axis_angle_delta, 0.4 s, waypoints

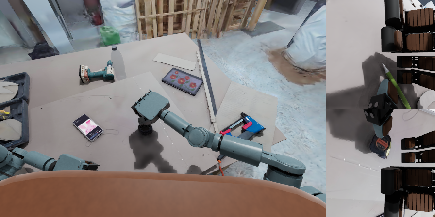R 448 74 109, 4 -9 -100, -91 -41 1, 36, tips -73 -74 107, -77 -118 114, -55 -131 113, -14 -82 62, 5 -92 53. L 189 270 8, 22 -16 -96, 4 -98 18, 16, tips -71 83 99, -69 107 104, -46 117 104, -12 82 61, 8 92 53. Base. Camera 60 -2 687, 61 -1 -79, 3 -100 3

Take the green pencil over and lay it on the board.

right position: 0.0 0.0 0.0; gripper: 3.8; thumb: 0.0 0.0 0.0; middle: 0.0 0.0 0.0; ring: 0.0 0.0 0.0
left position: 0.0 0.0 -0.3; rotation: -0.24 0.32 -0.92 0.4; gripper: 0.4; index: 0.1 -0.3 -0.2; middle: 0.3 -1.0 -0.7; ring: 0.0 0.0 0.0; little: 0.0 0.0 0.0
base: 0.0 0.0 0.0
